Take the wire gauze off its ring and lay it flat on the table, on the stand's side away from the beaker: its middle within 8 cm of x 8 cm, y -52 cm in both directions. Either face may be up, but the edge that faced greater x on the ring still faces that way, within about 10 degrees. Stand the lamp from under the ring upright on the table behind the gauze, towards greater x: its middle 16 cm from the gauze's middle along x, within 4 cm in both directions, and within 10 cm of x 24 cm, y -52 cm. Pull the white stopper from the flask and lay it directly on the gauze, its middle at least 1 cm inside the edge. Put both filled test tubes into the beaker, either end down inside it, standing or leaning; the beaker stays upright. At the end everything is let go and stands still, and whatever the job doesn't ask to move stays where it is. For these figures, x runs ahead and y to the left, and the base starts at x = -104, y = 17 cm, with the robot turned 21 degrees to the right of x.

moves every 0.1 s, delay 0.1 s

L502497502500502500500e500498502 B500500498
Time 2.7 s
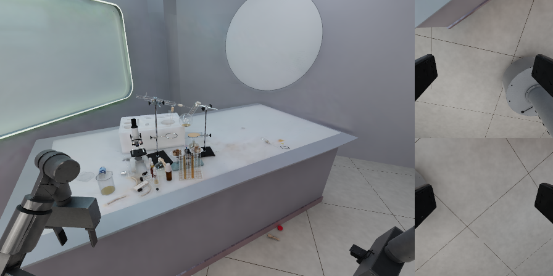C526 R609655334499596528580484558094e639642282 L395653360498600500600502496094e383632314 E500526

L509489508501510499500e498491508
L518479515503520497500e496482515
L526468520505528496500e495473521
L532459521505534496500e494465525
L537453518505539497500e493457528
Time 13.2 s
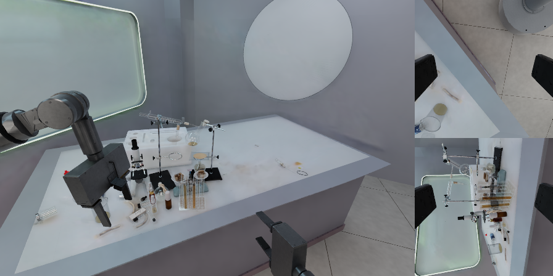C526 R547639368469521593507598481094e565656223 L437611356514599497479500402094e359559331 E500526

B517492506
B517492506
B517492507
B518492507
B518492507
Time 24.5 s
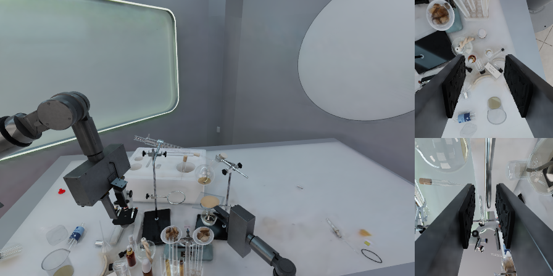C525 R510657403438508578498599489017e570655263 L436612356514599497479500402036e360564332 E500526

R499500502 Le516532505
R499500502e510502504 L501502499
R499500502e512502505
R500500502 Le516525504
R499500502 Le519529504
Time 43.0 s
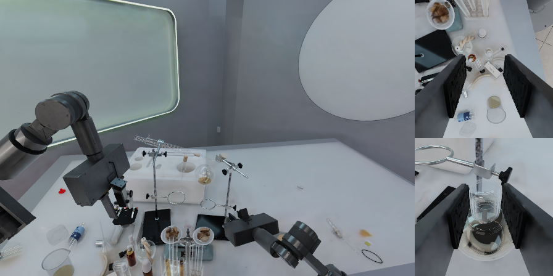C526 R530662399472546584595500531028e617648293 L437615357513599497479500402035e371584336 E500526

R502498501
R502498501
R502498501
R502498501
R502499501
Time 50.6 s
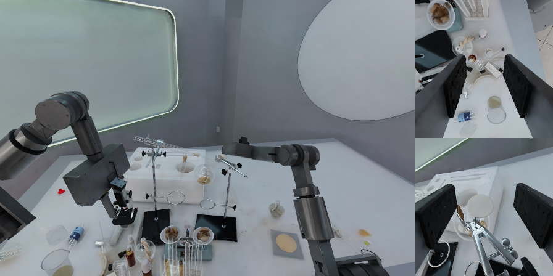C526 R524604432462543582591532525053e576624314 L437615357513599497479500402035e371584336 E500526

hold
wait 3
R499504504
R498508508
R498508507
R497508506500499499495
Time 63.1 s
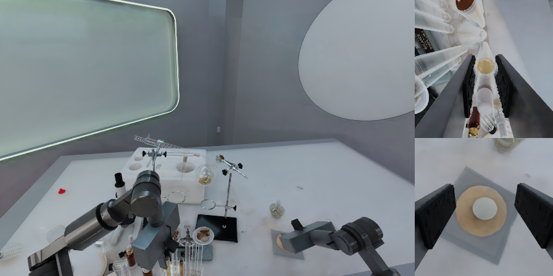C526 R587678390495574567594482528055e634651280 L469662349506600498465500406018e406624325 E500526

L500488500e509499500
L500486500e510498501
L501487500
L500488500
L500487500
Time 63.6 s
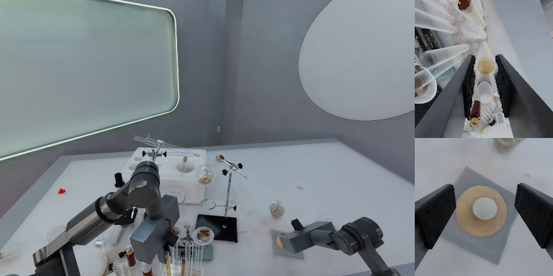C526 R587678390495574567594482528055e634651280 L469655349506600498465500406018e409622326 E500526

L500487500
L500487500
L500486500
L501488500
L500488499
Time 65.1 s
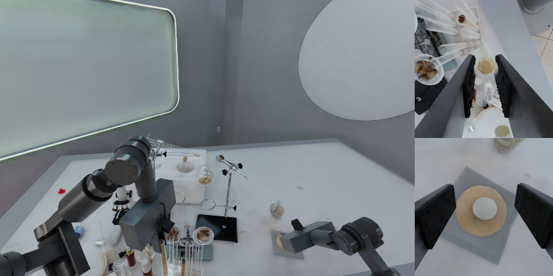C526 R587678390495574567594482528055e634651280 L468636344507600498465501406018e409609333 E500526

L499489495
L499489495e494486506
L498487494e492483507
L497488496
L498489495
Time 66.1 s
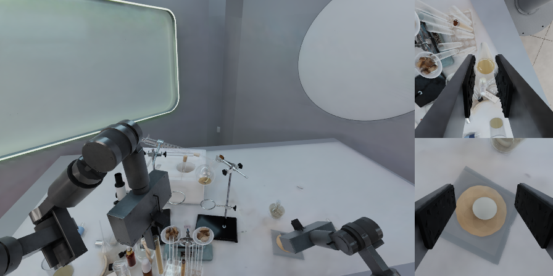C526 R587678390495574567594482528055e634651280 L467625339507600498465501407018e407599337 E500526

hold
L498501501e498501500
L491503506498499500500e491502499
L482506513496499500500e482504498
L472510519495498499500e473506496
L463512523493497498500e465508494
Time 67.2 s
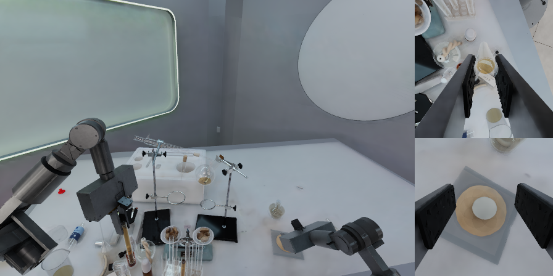C526 R587678390495574567594482528055e634651280 L430635359516597481470486406018e375604330 E500526

L419512518496495492500e446501476
L416509513498494492500e448499473
L415506509500494491500e450496471
L417504504501495491500e454494470
L421500499503495492500e458492471
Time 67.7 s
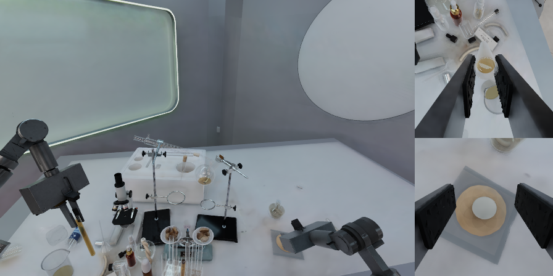C526 R587678390495574567594482528055e634651280 L386640367533592480475488404018e350603318 E500526

L427497496504495493500e463492471
L434496494505495494500e468491474
L443495493505496495500e473492476
L454495493505497497500e479492481
L467495494504498498500e485494485
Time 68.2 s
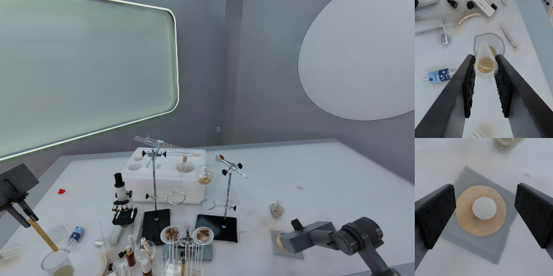C526 R587678390495574567594482528055e634651280 L356638365543590489480498402018e334600307 E500526

L481497496e492496492
L493499499e497499497
hold
hold
hold
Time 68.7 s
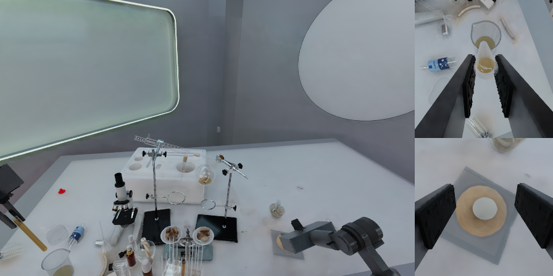C526 R587678390495574567594482528055e634651280 L349637364544589492482500402018e330599303 E500526

hold
L503505499501499500500
L507510498
L506510498
L506510498
L506511499
L505510499
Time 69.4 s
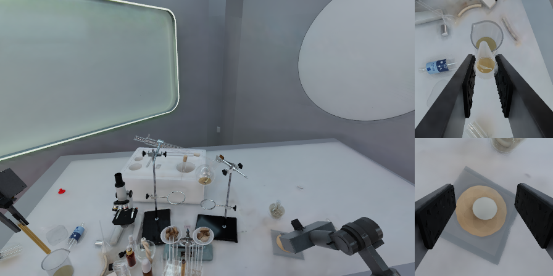C526 R587678390495574567594482528055e634651280 L352641363544589493482501402018e331603301 E500526

L505510499
L506512499
L505511499
L505511499
L505512499
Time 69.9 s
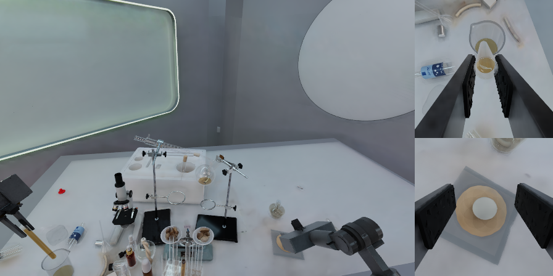C526 R587678390495574567594482528055e634651280 L354647363545589493482501402018e332607300 E500526

L504511499
L505510499
L506512499
L505511499
L504511500
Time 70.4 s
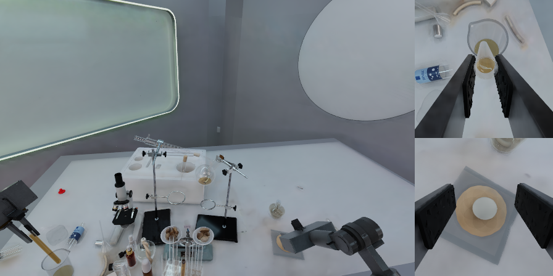C526 R587678390495574567594482528055e634651280 L357653363545589493482501402018e333611298 E500526

L505512500
L505510499
L505510499
L505512499
L505511499
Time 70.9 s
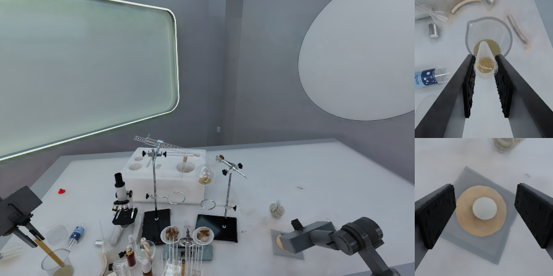C526 R587678390495574567594482528055e634651280 L359658362545589493482501402018e334615297 E500526

L505511499
L505512499
L504508499
L503506500
L502506500
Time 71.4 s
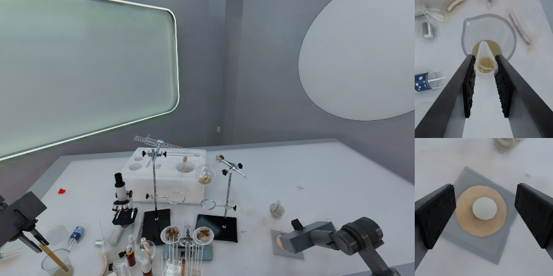C526 R587678390495574567594482528055e634651280 L362663362545589493482501402018e336618296 E500526

L501503499500499500515
L501501499500499500515
L500500500500500500505
hold
hold
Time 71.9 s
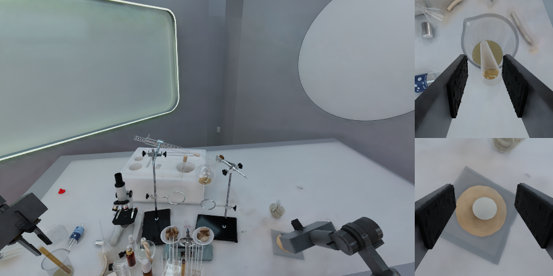C526 R587678390495574567594482528055e634651280 L362665362545589493483501402032e336619295 E500526

hold
L500494500
L499488500
L498489501
L499489501
L499487500
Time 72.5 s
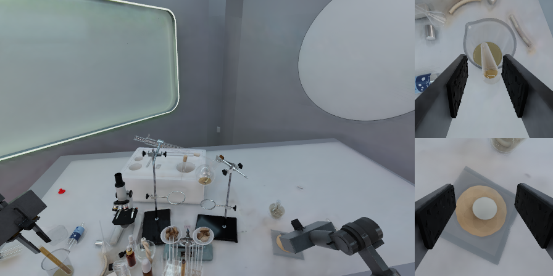C526 R587678390495574567594482528055e634651280 L362661362545589493483501402032e336617296 E500526

L499489500
L498489500
L498487500
L499489501
L500495501
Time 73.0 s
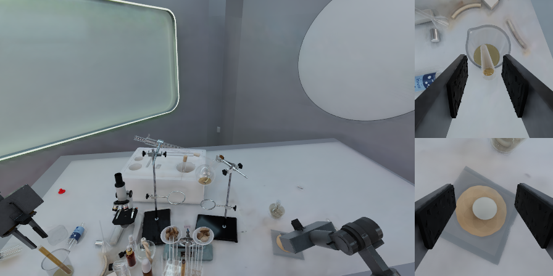C526 R587678390495574567594482528055e634651280 L361655362545589493483501402032e335615297 E500526

hold
hold
hold
L508502500499500501500e504502503
L530509502496502501500e516508513
L560515504492504502500e533514526
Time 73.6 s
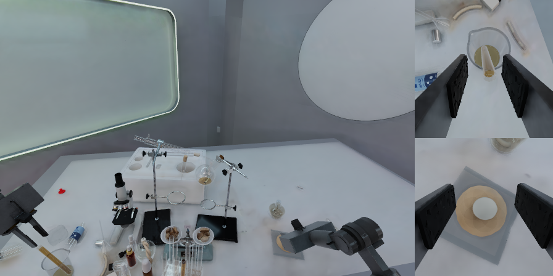C526 R587678390495574567594482528055e634651280 L364655362544589492483500402032e338615300 E500526

L586516504490506504500e549517536
L605510504492509506500e563516542
L616501501494510508500e574511544
L620492496497510510500e582505542
L615483492502510510500e583498536
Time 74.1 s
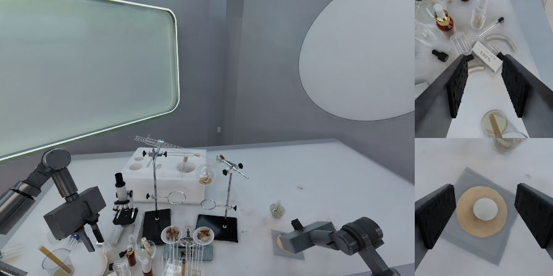C526 R587678390495574567594482527055e634651280 L414660361531592474472482405032e367621317 E500526

L604476488505509509500e579493528
L587474487507507508500e570489521
L566477488507505506500e555489513
L539485492505503503500e533492507
L515494497e512497502
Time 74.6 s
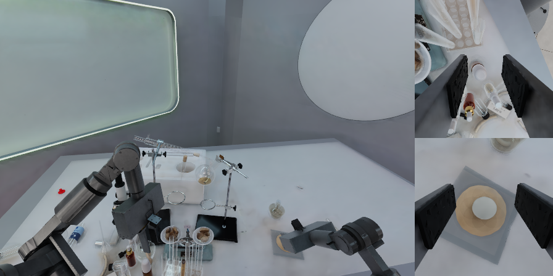C526 R587678390495574567594482527055e634651280 L459649354514597480464486408032e402618328 E500526

L503499500
L500499500
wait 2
L507501499500498501500e506500500
L524504497501494504500e521499500
L542506493503491507500e537498500
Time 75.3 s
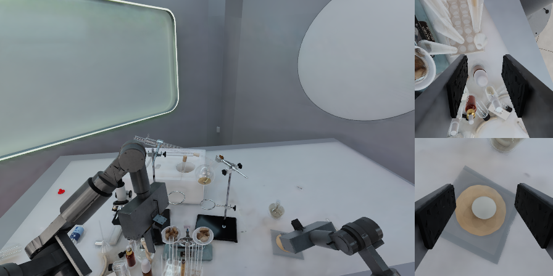C526 R587678390495574567594482528055e634651280 L463649353513598482467487407032e407617329 E500526

L552504491505490507500e545496498
L549501491505491506500e542495497
L533500493504494503500e528496497
L513499497502498501500e511499498
L502500500
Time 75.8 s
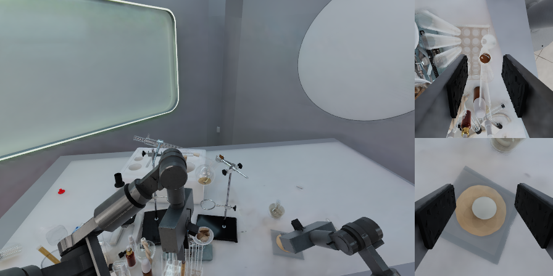C526 R587678390495574567594482527055e634651280 L484650349506599491482492402032e424615327 E500526

hold
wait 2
L500506499
L500511498
L500509499
L500509499e490499503
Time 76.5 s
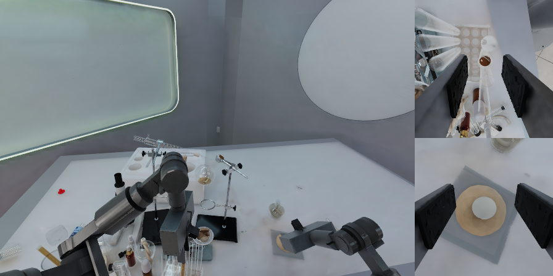C526 R587678390495574567594482528055e634651280 L484653349506599490482492402032e424617327 E500526

L500512499e488500502
L498509499
L499509499
L500512499
L500509499
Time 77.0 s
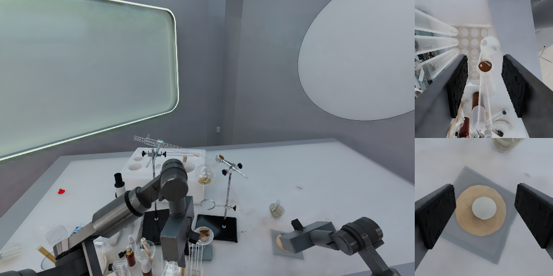C526 R587678390495574567594482528055e634651280 L484658348506599491482492402032e421618327 E500526

L499507499
L499507499
L500505499500500500495
L500501500500500500495
L500500500500500500494
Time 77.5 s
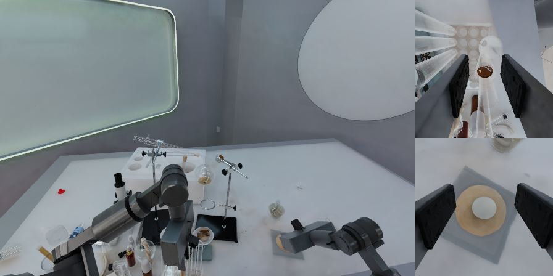C526 R587678390495574567594482528055e634651280 L484661348506599491482492402029e420620326 E500526

L500500500500500500494
L500500500500500500494
L500500500500500500494
L500500500500500500494
L500500500500500500494
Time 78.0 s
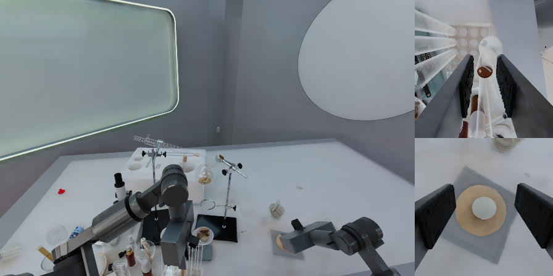C526 R587678390495574567594482528055e634651280 L484661348506599491482492402019e420620326 E500526

L500500500500500500494
L500499500500500500494
L500500500500500500495
L500500500500500500495
L500494501500500500507
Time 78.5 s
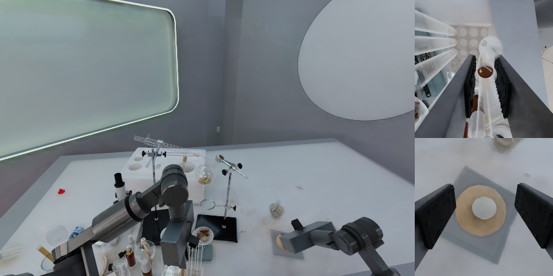C526 R587678390495574567594482528055e634651280 L484661348506599491482492402016e420620326 E500526

L501488501
L501488501
L501487501
L501486501
L501487501e498488507
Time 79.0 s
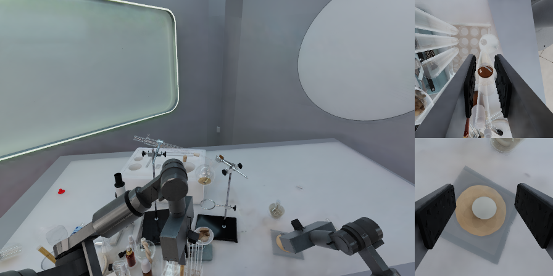C526 R587678390495574567594482528055e634651280 L484656349505599491482492402016e421617328 E500526

L501487501e497488507
L501486501
L501488501
L501488501
L501486501
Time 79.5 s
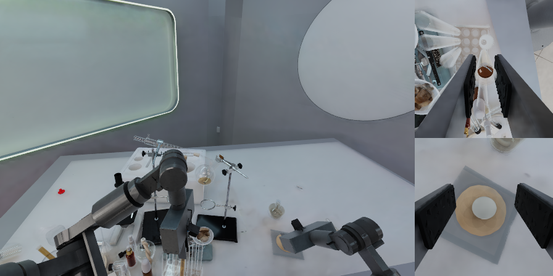C526 R587678390495574567594482528055e634651280 L484650349505599491482492402016e421612330 E500526

L501487501
L500488497e496489506
L499489493e495490506
L499490494
L499492492
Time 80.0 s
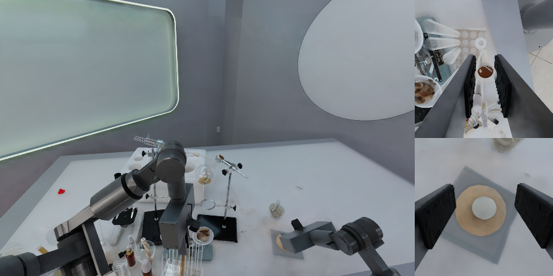C526 R587678390495574567594482528055e634651280 L485643347506599491482492402016e422608332 E500526

L499492490
L499493490
L499493490
L498492489e495495503
L498493490e495494504
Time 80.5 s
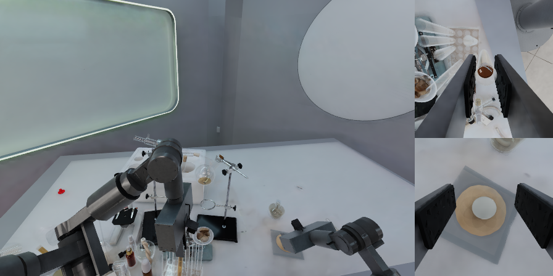C526 R587678390495574567594482528055e634651280 L484639341506599490482491402016e422607332 E500526

L499496496
hold
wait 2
L493502501499500499500e492502500
L475505504496501497500e471506501
L451508507492503495500e445509500
